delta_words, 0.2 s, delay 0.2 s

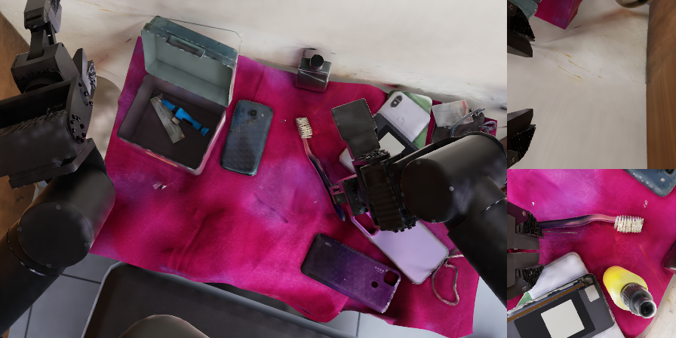R 161 1040 131, -6 99 16, 94 0 34, 4. L -244 799 310, -8 67 74, -27 -73 63, 62. Camera 1060, 0 99 15, 100 0 0

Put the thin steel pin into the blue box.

R left 24 down 1 away 10 tipaway 0 open 9 L right 0 tipaway 0 open 1
